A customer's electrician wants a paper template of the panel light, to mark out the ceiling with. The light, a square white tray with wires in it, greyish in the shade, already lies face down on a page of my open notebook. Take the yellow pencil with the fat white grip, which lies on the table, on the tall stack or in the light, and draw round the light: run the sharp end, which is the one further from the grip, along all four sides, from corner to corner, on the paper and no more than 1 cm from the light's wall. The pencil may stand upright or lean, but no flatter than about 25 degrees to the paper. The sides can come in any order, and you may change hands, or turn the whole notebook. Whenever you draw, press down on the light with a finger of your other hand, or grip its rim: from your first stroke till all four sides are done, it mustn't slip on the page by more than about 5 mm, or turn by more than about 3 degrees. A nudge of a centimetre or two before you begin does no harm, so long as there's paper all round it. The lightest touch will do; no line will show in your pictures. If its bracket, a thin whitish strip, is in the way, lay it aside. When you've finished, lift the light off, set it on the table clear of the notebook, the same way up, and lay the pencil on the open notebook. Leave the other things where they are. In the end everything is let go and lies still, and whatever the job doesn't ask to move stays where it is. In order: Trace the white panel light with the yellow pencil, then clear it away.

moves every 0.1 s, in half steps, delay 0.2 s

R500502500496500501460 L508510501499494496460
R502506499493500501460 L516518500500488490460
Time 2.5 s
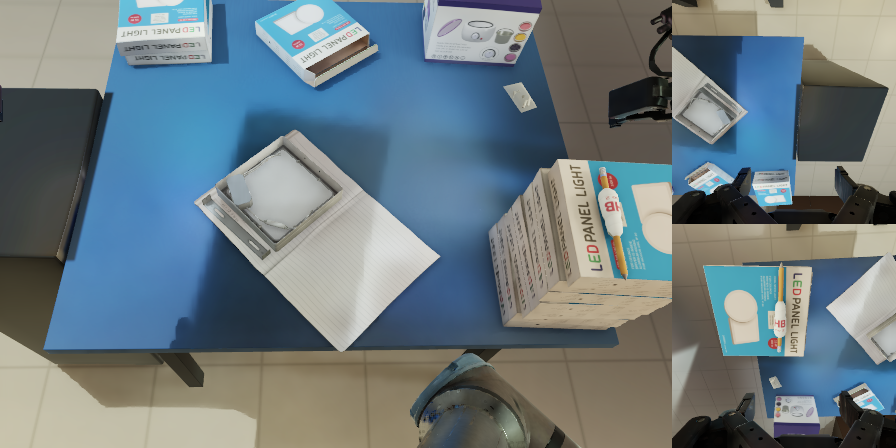C562 R587614345500588547400499502087 L403615344499589546400500498087

R502508499488500501460 L524528501500482487460
R503510498487500500490 L528532501499478483490
R503508498488500501468 L524528501500482487460
R503508498487500500483 L526528500499480486463
R503508498487500500500 L527530502500480484475
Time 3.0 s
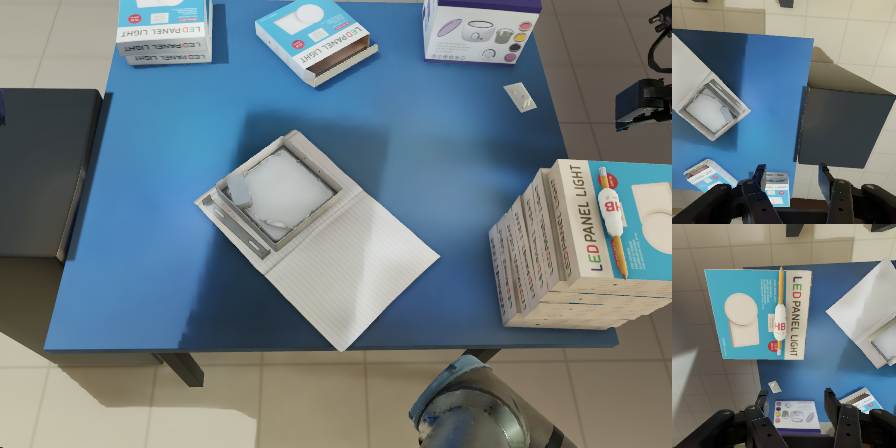C562 R587615344500590544400499502054 L405618344501589546400505492053

R503508498486500501500 L528534501499478483475
R503510498486500501500 L531536501499476483487
R502508499488500501500 L526530500499480486500
R502508499487500500500 L526530500499480486500
R502508499487502500500 L527530502499480486500
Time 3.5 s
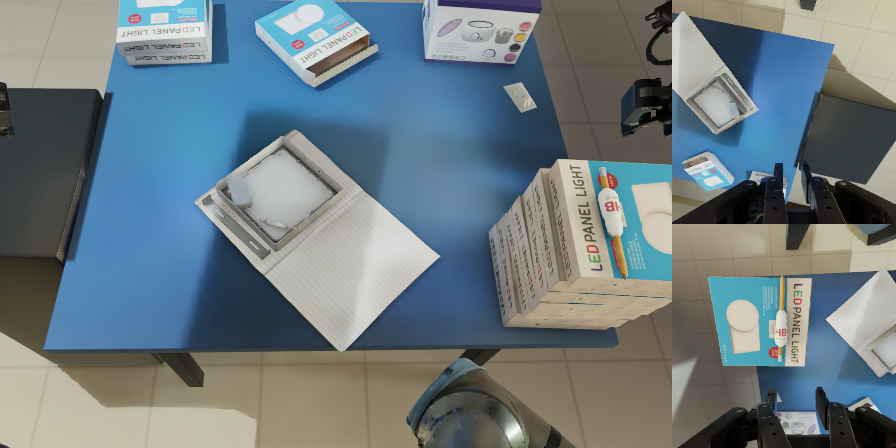C562 R588616344500593537400499502044 L409623344503589545403513481022

R500508497487502500500 L530532502499478483500
R502510496486502501500 L531536501498476481500
R503508498487500500500 L526528500499480486500
R503508498487500500500 L526530500499480486500
R503508498487500500500 L527530502498480484500
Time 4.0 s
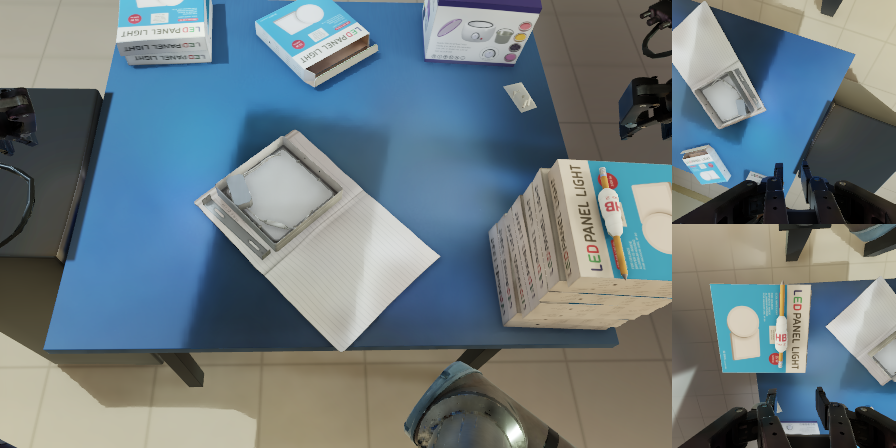C562 R588618343500595531400499503044 L413627344505589545407520470022

R503510498486500501500 L530534502499478483500
R503510498486500501500 L530536502498476481500
R502508499488500501500 L524530501499482486500
R502508499487500500500 L526530500498480484500
R502508499487500500500 L527530502498480484500
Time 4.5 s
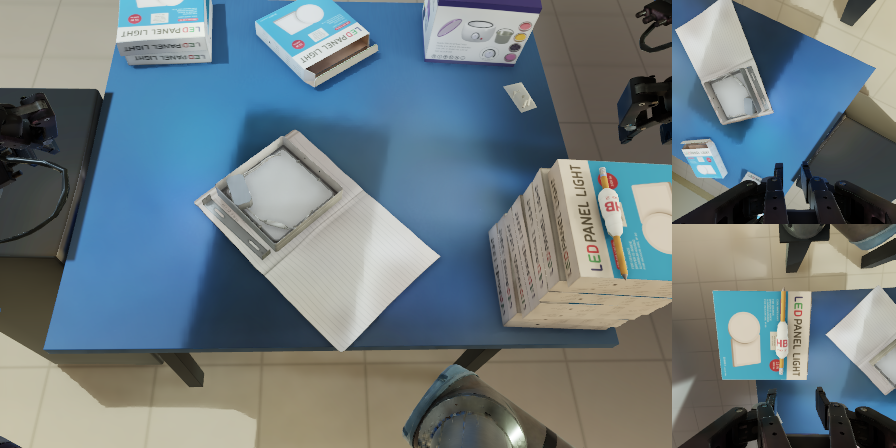C562 R588619343499597524400499503044 L417632344507589545413528460022

R503508498487500500500 L530532502498478484500
R503510498486500501500 L531534501496476482500
R503508498488500501500 L526528500497480487500
R500508497487500500500 L526530500496480485500
R500508497487500500500 L527532502498480484500
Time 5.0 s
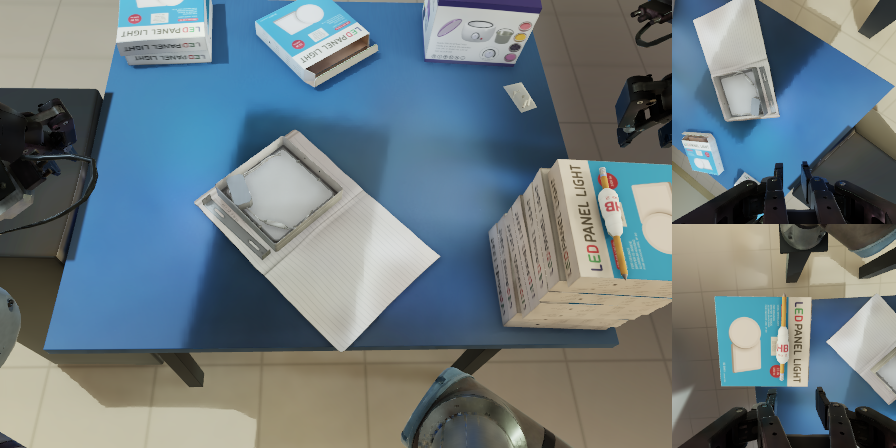C562 R589621343499598518400499503044 L421637344510589545420534450022

R500508497486502501500 L530534502498478484500
R503510498484502500500 L531538501496476482500
R503508498487502500500 L526530500496482485500
R503508498487500500500 L526530500496480485500
R503508498487500500500 L527532502496480485500
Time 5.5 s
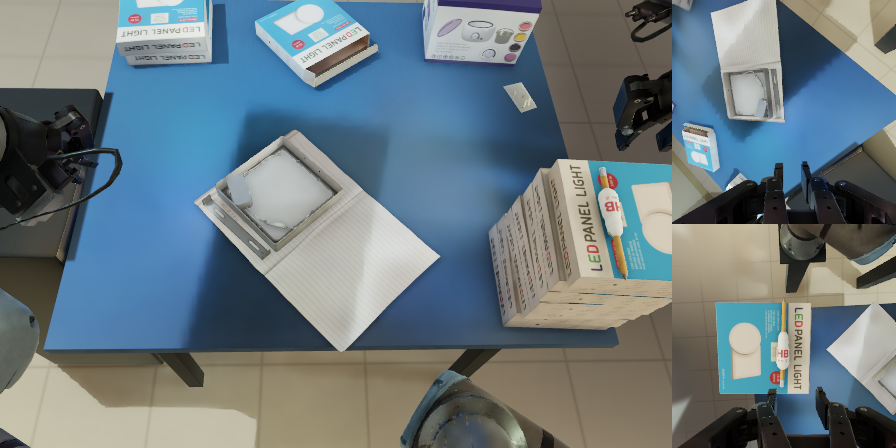C562 R589622342499599511400498503044 L425641345512589545429539441022

R503508498487500500500 L530534502496478482500
R503508498486500501500 L532536502496476482500
R502508499488500501500 L527530502496482485500
R502508499488500501500 L527530502496480485500
R502508499487500500500 L527532502496480485500
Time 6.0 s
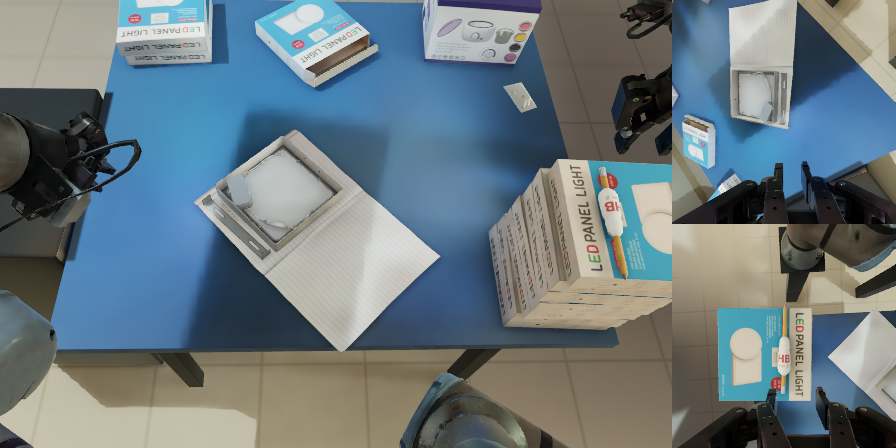C562 R589623342499600504400499504044 L429646345514588545440544433022

R502508499487500500500 L528534501495478484500
R503510498484500500500 L531538501495476484500
R502508499487500500500 L526530500496482485500
R503508498487500500500 L526532500496480485500
R503508498487500500500 L527532502496480485500
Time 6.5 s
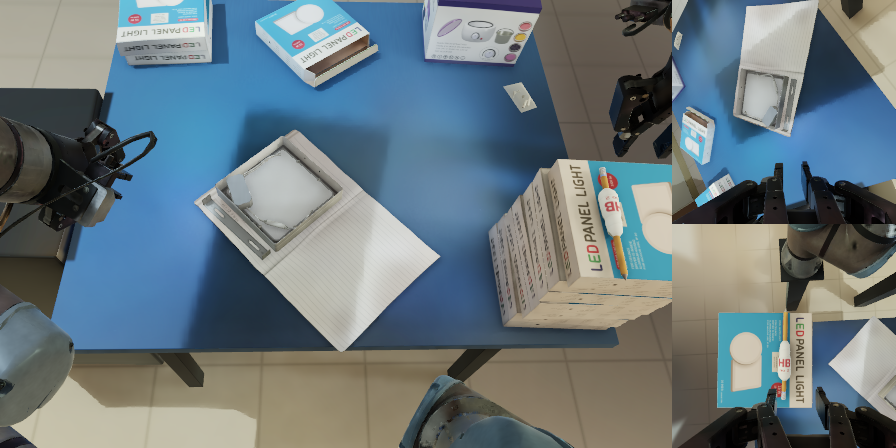C562 R589625342498600497400499504044 L433651345517588544451546426022

R503508498486500501500 L528534501495478484500
R503510498486500501500 L531536501494476482500
R502508499488502501500 L526530500494482487500
R502508499487502500500 L526530500494482487500
R502508499487502500500 L527532502494480487500
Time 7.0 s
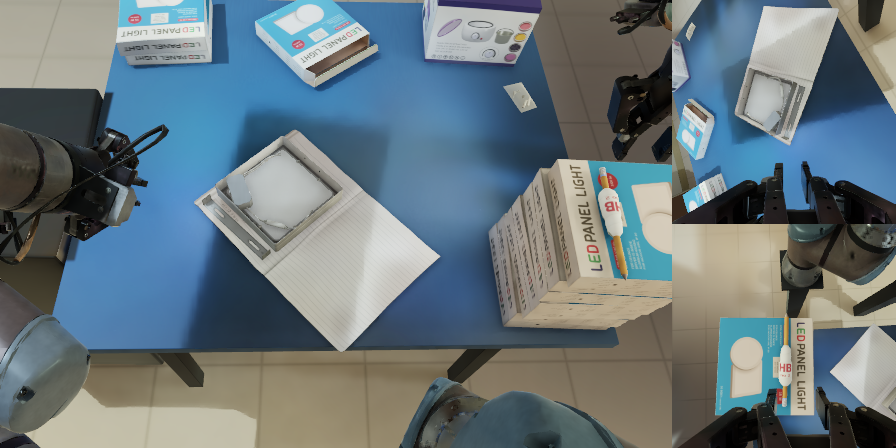C562 R590626341498600490400499504044 L437656345519588544464548420022

R503508498487500500500 L528534501495478484500
R502508496486500501500 L531538501494476482500
R503508498487500500500 L526530500496482485500
R502508499487500500500 L526532500493480485500
R502508499487500500500 L527532502493480485500
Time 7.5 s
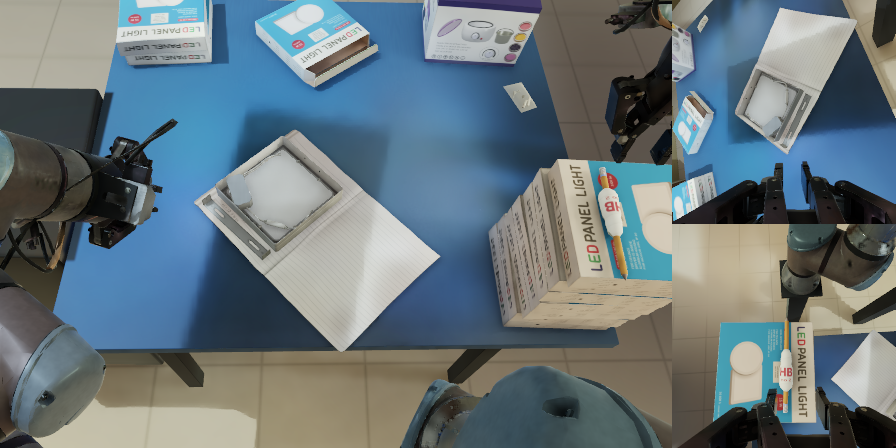C562 R590627341498599484400499504044 L441660345521587544476548416022

R503508498487500500500 L530534502493478485500
R503508498486500501500 L531536501494478482500
R503508498487500500500 L526530500494482487500
R502508499487500500500 L526530500494482487500
R502508499487500500500 L526532500493480485500
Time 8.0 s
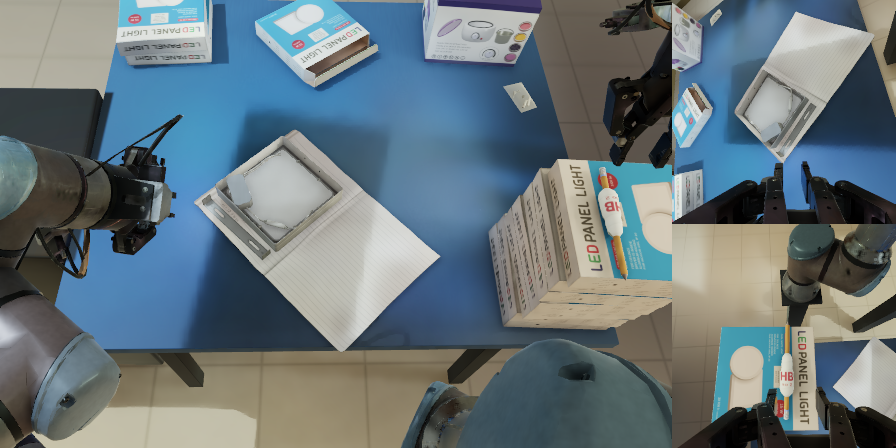C562 R590629340498597477400499504044 L445665345523587544489547412022

R502508499486500501500 L528534501492478483500
R503510498486500501500 L531536501494476482500
R503508498488500501500 L526530500494482487500
R503508498487500500500 L526530500493480485500
R503508498487500500500 L526532500493480485500
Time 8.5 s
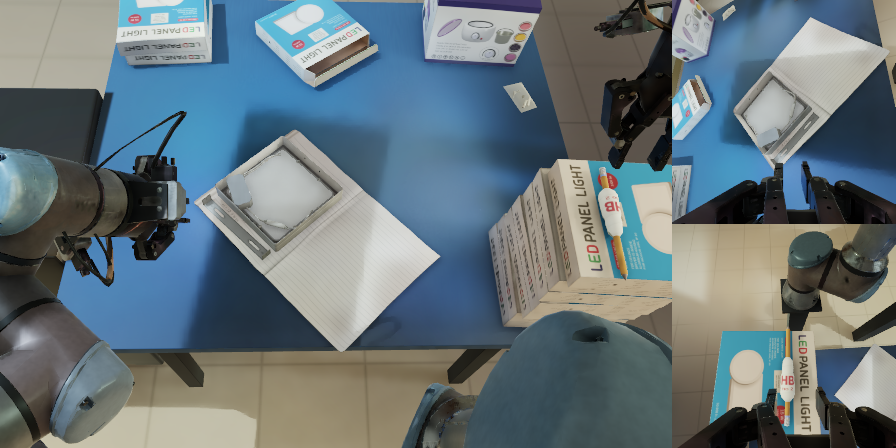C562 R590630340497595470400499505044 L449670346526586543503544410022

R502508499487500500500 L528534501492478483500
R502510499484502500500 L531536501492478483500
R502508499487502500500 L526530500494482487500
R502508499487500500500 L526530500493482485500
R503508498487500500500 L527532502493480485500
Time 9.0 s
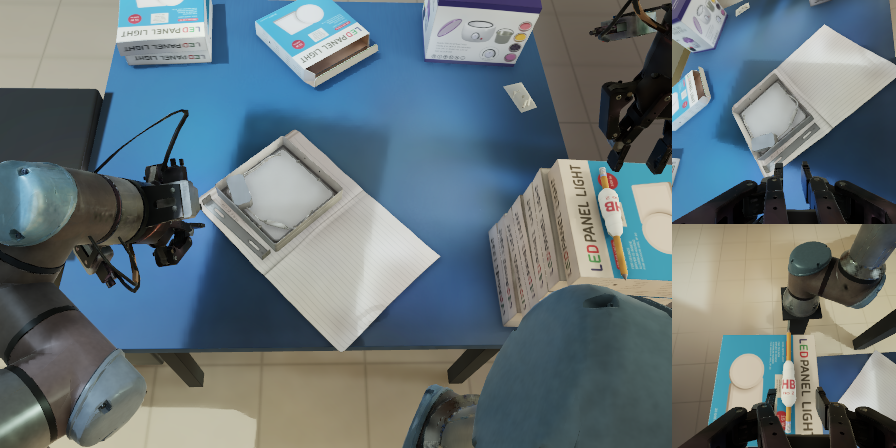C562 R591631339497593464400499505044 L453674346528586543516540410022

R503508498487500500500 L528534501492478483500
R503508498486500501500 L531538501490478485500
R502508499487500500500 L526530500492482486500
R502508499487500500500 L526530500492482486500
R502508499487500500500 L526532500492480486500
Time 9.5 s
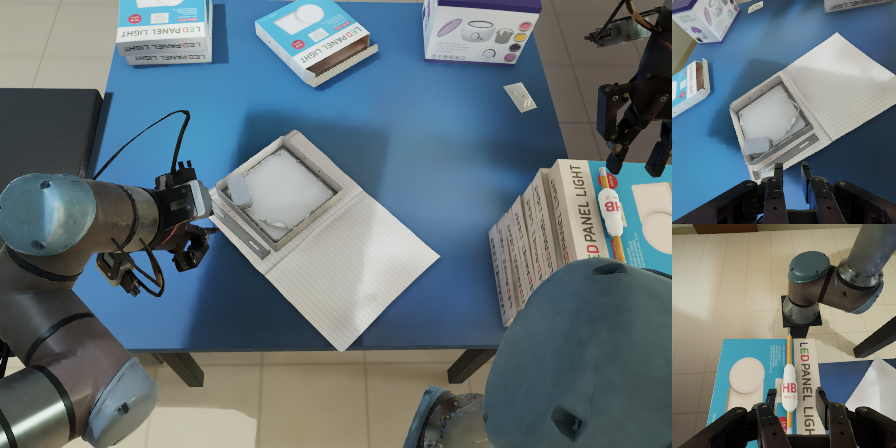C562 R591632339497590457400499505044 L457679346530585543528535411022

R503508498487500500500 L528534501490478485500
R503510498486500501500 L531536501491478482500
R503508498487500500500 L526530500492482486500
R502508499487500500500 L526530500492482486500
R502508499487500500500 L526532500492482486500
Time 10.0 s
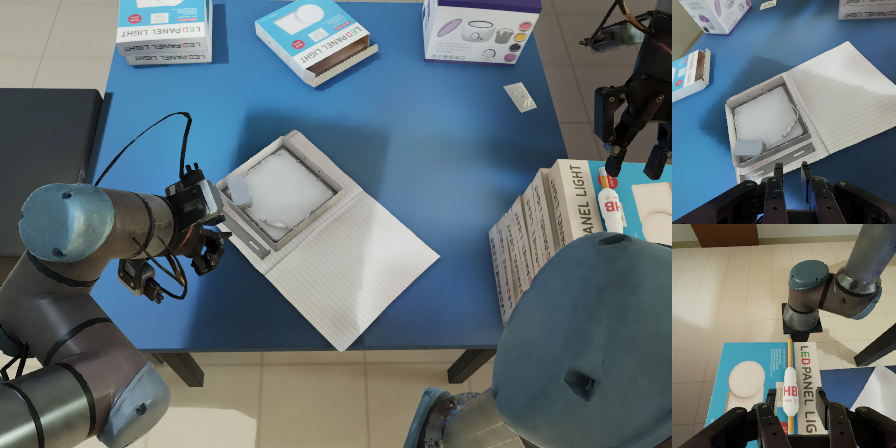C562 R591634339497587451400499505044 L462684346532585543540528413022

R502508499487500500500 L528534501490480485500
R503508498486500501500 L530536499490478485500
R502508499487500500500 L526530500492482486500
R502508499487500500500 L526528500492482486500
R502508499489500499500 L523528500493482488500
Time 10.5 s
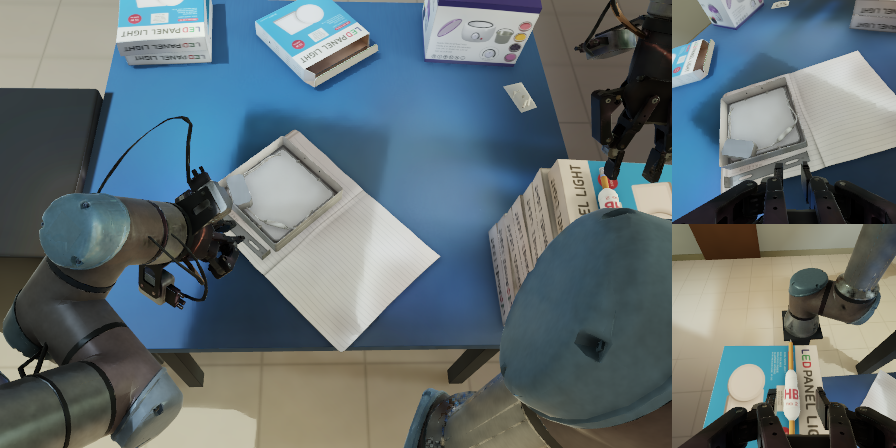C562 R592635338497584446400499505044 L466689346534584542551521416022

R502506499490502500500 L523526500493484488500
R502506499490502500500 L523526500493484488500
R502506499490500500500 L521524501493484488500
R502506499490500500500 L518524501494486489500
R503506500493500501500 L516520500495488491500
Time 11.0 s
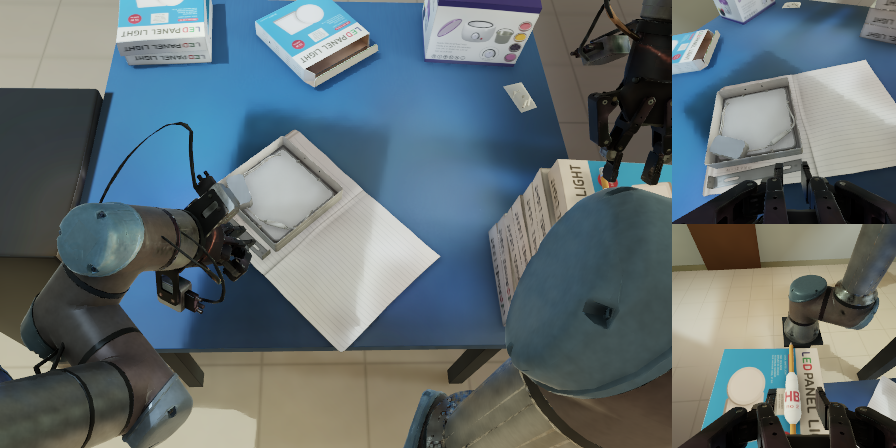C562 R592636338496580441400500506044 L469693346536583542559514421022

R503504500493500501500 L514518499494490492500
R503504500493500501500 L513516500495490494500
R503504500494500499500 L513516500495492494500
L513514500495492494500
R502504499494500499500 L512514499495492494500
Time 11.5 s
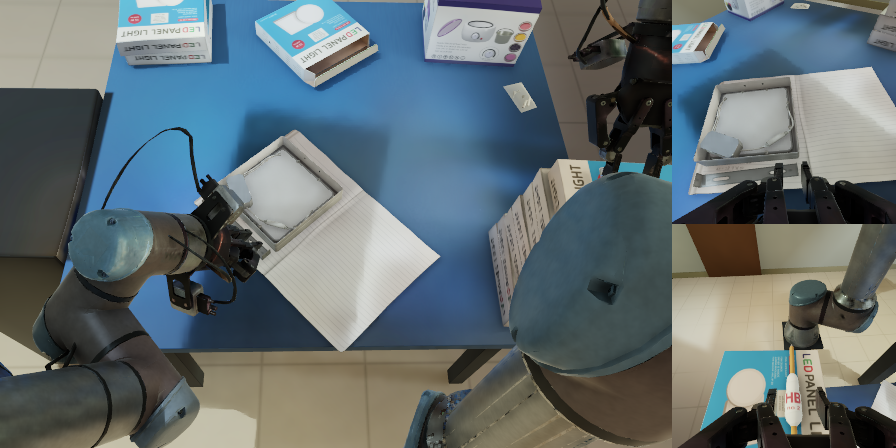C562 R592637338496578437400500506044 L471696347538583542565509424022

L510512500496494495500
L510510500496494495500
R500502500496500501500 L507510499496494495500
L507508499498494497500
R500502500 L507508499499496496500
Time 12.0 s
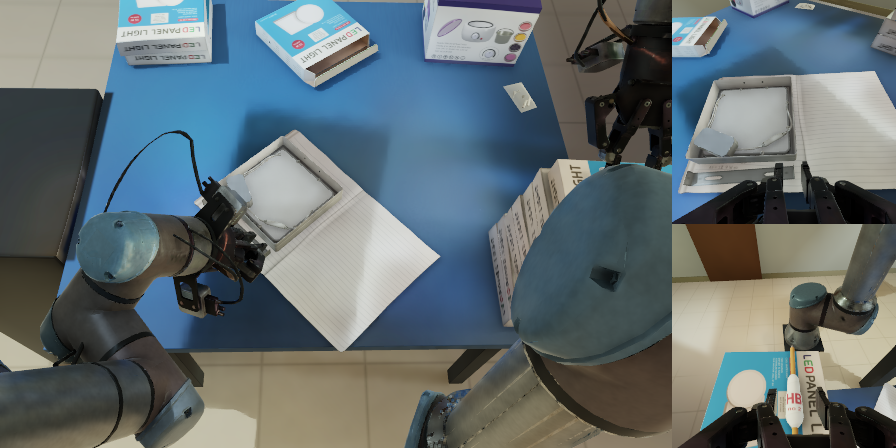C562 R592637338496576435400500506044 L473697347538583542568505427022

R500502500497500500500 L507508499498496497500
L507508499
L506508501498496497500
R502502499497500500500 L507508499
L507506499499496496500
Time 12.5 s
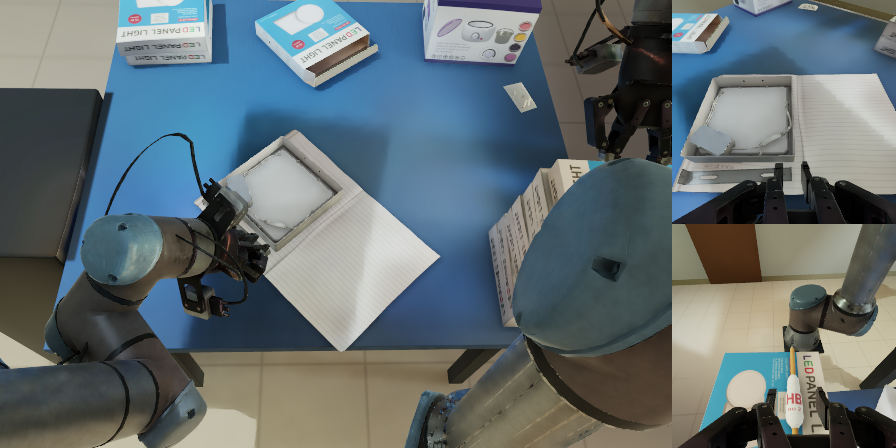C562 R592638338496575434400500506044 L474699347539582541570503428022

L507506499499496496500
R500502500497500500500 L506506501498496497500
L506508501498496497500
L504506499
L504504499
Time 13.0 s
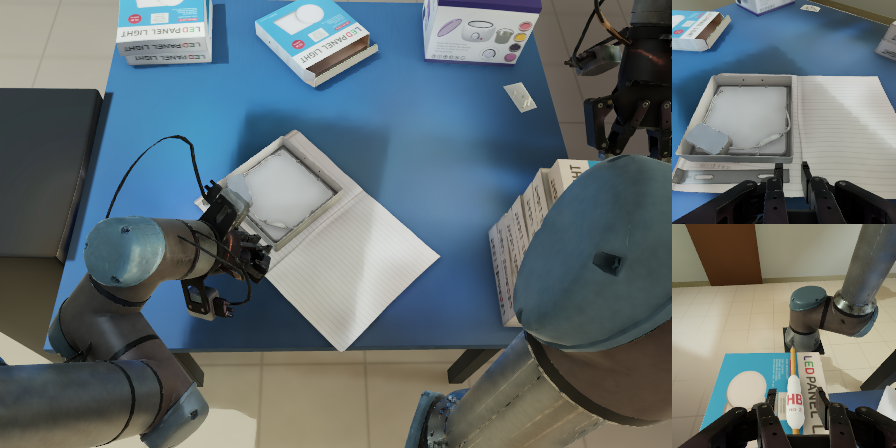C562 R592638337496574433400500506044 L475700347539582542571501430022

L503502500
hold
hold
hold
R502508499498500501500 L502508503
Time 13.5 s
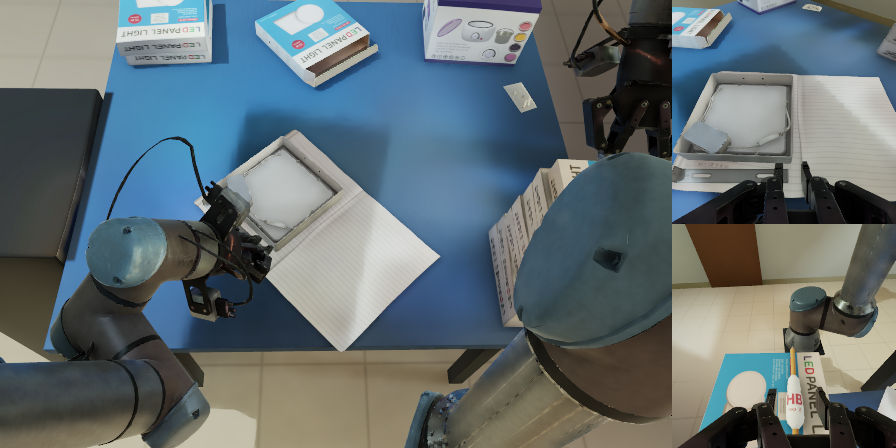C562 R592638338496574433400500506044 L475700347540582541572500431022

R502516499 L503514508
R502522499496502501500 L503520510
R502526499 L501522512
R500520500 L502518509
R500520500 L502518509
R500520500 L502518506
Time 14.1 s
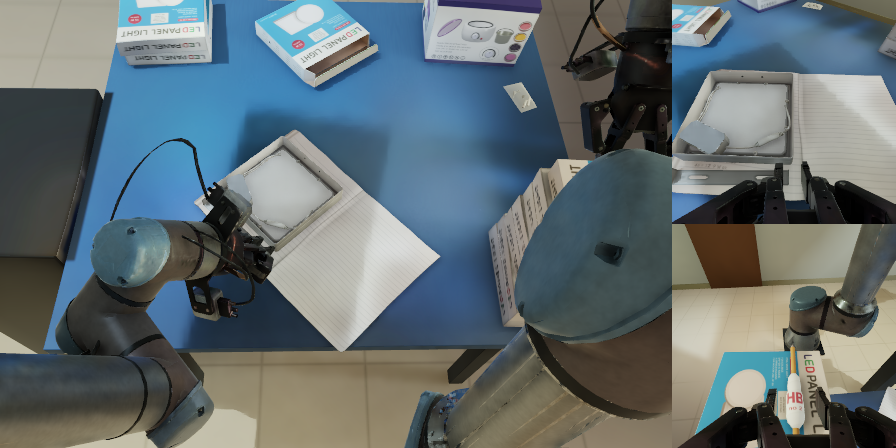C562 R592640337496573432400500506044 L476702347540582541572500431022

R500520500 L502518506
R500520500 L501518504
R499518498 L501516504
R499516498 L500514503
R499514498 L500512503
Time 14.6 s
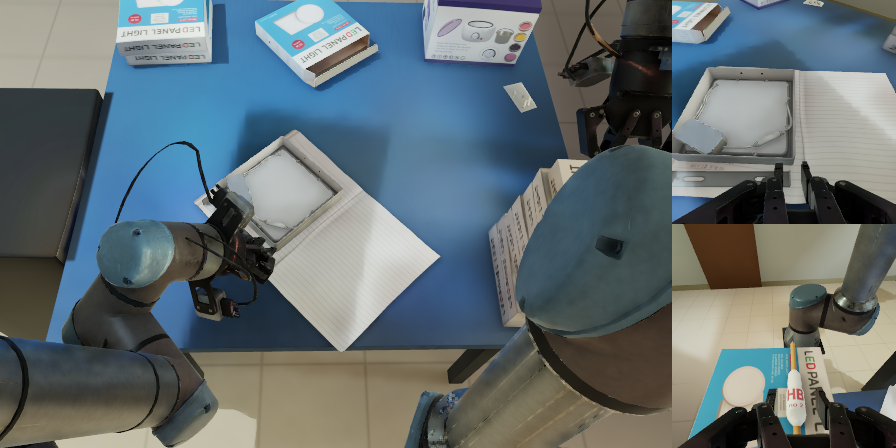C562 R592643338496573431400500506044 L476705348540582541572500431022

R500514500 L500512503
R500512500 L500510503
R500512500 L500510503
R500512500 L500510503
R500512500 L500508503
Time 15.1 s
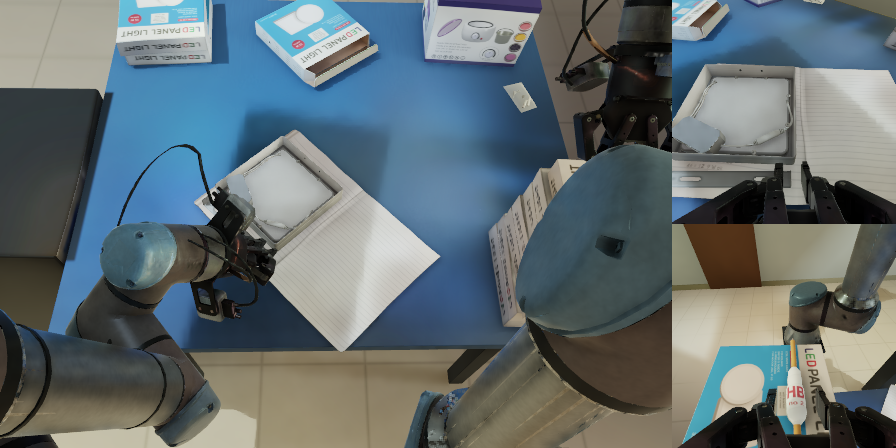C562 R592645337496573431400500506044 L476707349540582541572500431022

R500510500 L500508503
R500510500 L501508502
R500510500 L501508502
R500508500 L500506500
R500508500 L500506500
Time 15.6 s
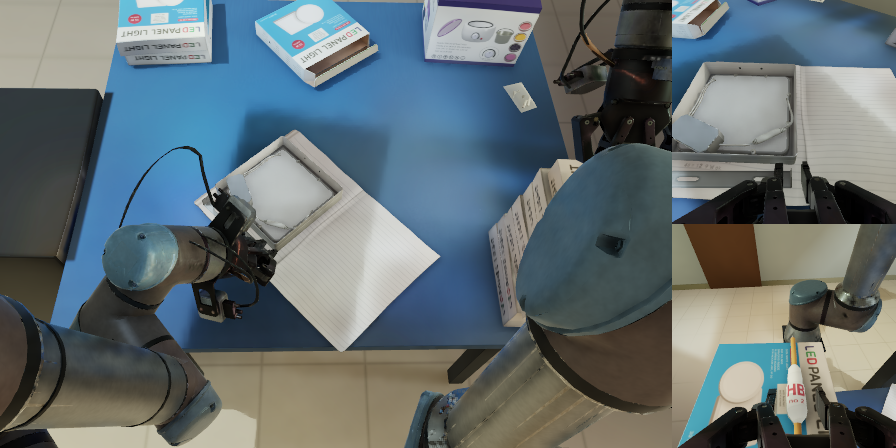C562 R592646338496573431400500506044 L476709349540582541572500431022

R499508498 L498506501
R499508498 L498506501
R499510498 L498508501
R500510500 L498508501
R500508500 L498506501
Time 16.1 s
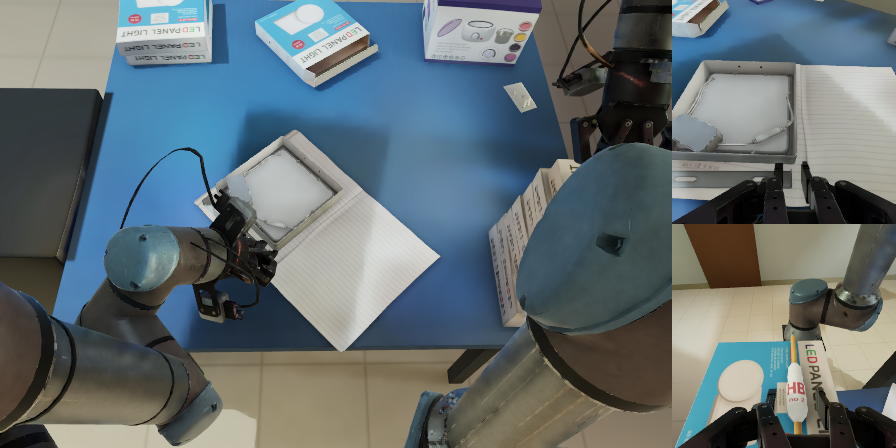C562 R592647337496573431400500506044 L477710349540582541572500431022

R500506500 L497504500
L499502498
R500502500500500500460 L499502498500500500478
R500502500500500500460 L499502498500500500478
R500502500500500500460 L500500500500500500478
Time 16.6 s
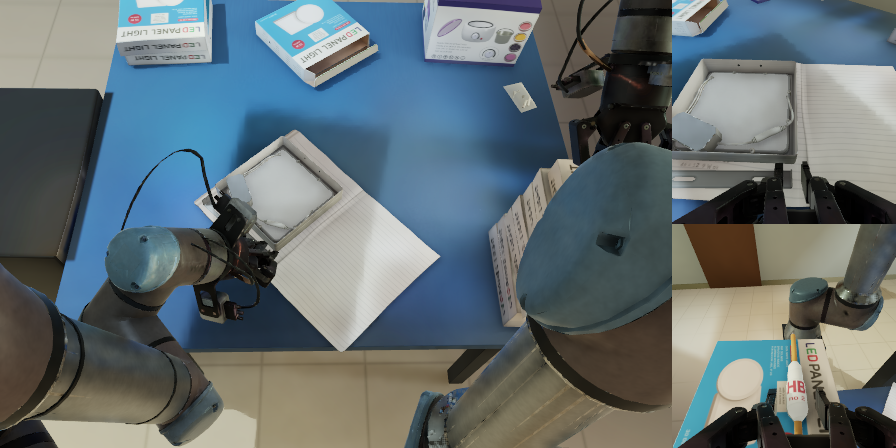C562 R592648338496573431400500506044 L477710349540582541572500431022

L500500500
R500500500500500500468 L500500500500500500492
R500500500500500500481
R500498500500500500481
R500498500500500500481
